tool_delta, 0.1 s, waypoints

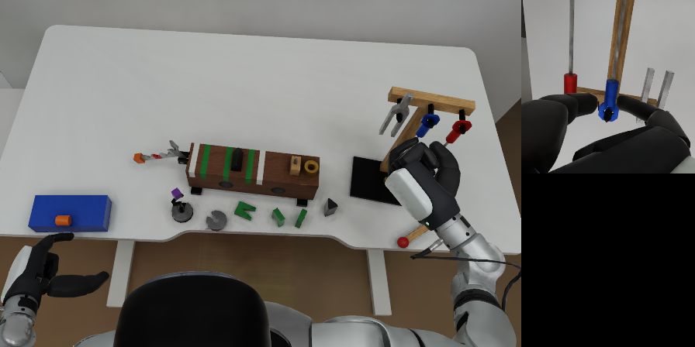R 327 628 386, 31 0 95, -95 12 30, 21, tips -11 94 189, -11 130 192, -17 98 120, -37 101 116, -58 102 120. L -313 836 230, 52 70 50, -72 3 70, 101, tips -6 43 204, -4 162 209, 5 92 125, 26 97 121, 46 101 126. Camera 868, 5 89 45, 100 -5 0

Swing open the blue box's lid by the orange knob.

R500500500500500500506t500500500i500500500 L502508493497501500496t500500500i500501500
